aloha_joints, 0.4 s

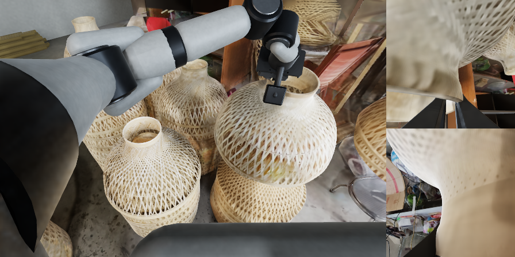R joints -45 95 -29 -68 -46 -46 -48, 384 -717 889, 22 -53 -82, 93 38 0, 12. L joints -66 7 -53 -92 -61 -38 -76, 544 -164 845, 56 -16 -81, 29 96 1, 9. Torso joints 400. Base. Camera 63 61 1127, 70 0 -71, -1 -100 0
[-1.156, 0.115, -0.922, -1.604, -1.058, -0.671, -1.332, 0.11, -0.788, 1.663, -0.507, -1.195, -0.809, -0.796, -0.833, 0.13, 0.400, 0.000, 0.000, 0.000]

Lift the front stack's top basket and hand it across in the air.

[-1.001, 0.000, -1.060, -1.467, -1.314, -0.591, -1.179, 0.00, -0.788, 1.663, -0.507, -1.195, -0.809, -0.796, -0.833, 0.00, 0.400, 0.000, 0.000, 0.000]
